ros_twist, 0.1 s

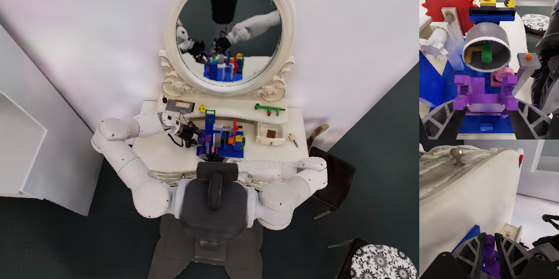R 330 73 48, 43 78 -45, 2 48 87, 15. L 407 79 79, -1 -73 -69, -100 1 1, 44. Camera -199 12 1242, 47 2 -88, 6 -100 1

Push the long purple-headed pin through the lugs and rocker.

right_twist: {linear: {x: 0.012, y: 0.004, z: -0.002}, angular: {x: 0.00, y: 0.00, z: 0.00}}
right_gripper: {position: 0.000}
left_twist: {linear: {x: 0.000, y: 0.004, z: 0.003}, angular: {x: 0.00, y: 0.00, z: 0.00}}
left_gripper: {position: 0.000}
